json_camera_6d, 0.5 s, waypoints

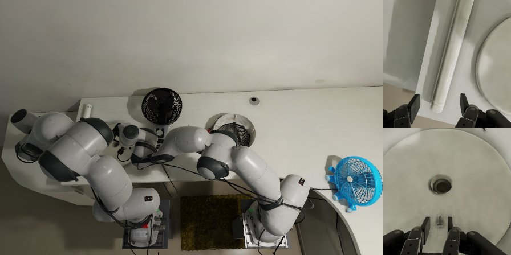R -395 110 1314, -36 25 90, 44 -80 40, 30. L -694 116 1208, 2 46 89, 96 -26 11, 62. Camera 1275, -2 -46 -89
{"right": {"position": [-0.395, 0.110, 1.314], "rotation": [-0.824, -0.538, -0.177, 0.438, -0.804, 0.403], "gripper": 0.030}, "left": {"position": [-0.694, 0.116, 1.208], "rotation": [-0.285, -0.846, 0.451, 0.958, -0.262, 0.115], "gripper": 0.062}}

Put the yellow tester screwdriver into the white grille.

{"right": {"position": [-0.367, 0.092, 1.250], "rotation": [-0.824, -0.540, -0.174, 0.439, -0.801, 0.406], "gripper": 0.029}, "left": {"position": [-0.694, 0.116, 1.208], "rotation": [-0.284, -0.846, 0.452, 0.958, -0.261, 0.114], "gripper": 0.062}}
